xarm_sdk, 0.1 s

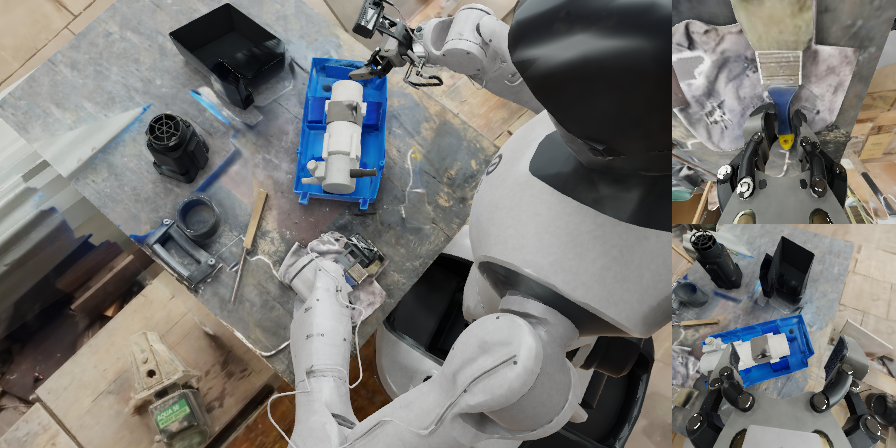R 459 -242 256, 82 12 -56, 16 -99 3, 120. L 280 170 21, -5 -19 -98, -96 29 0, 21. Camera 163 372 1278, 15 -25 -96, -87 -49 -1
right.set_servo_cartesian([458.7, -242.1, 256.2, 177.2, -55.9, 11.5])
right.set_gripper_position(850)
left.set_servo_cartesian([280.1, 170.1, 20.6, -179.7, -11.1, -107.1])
left.set_gripper_position(147)

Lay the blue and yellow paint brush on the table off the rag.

left.set_servo_cartesian([279.6, 170.0, 20.6, -179.7, -11.2, -107.2])
left.set_gripper_position(0)
